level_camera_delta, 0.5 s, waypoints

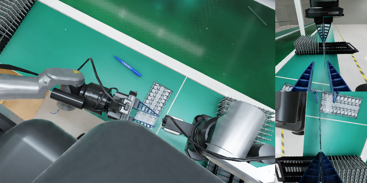R 165 728 22, -7 100 3, 33 0 94, 2. L 50 746 75, 94 8 -33, -33 0 -94, 30. Camera 880, 0 98 22, 100 0 0

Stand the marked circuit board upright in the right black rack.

R520502480500501501498 L474498509500500500510
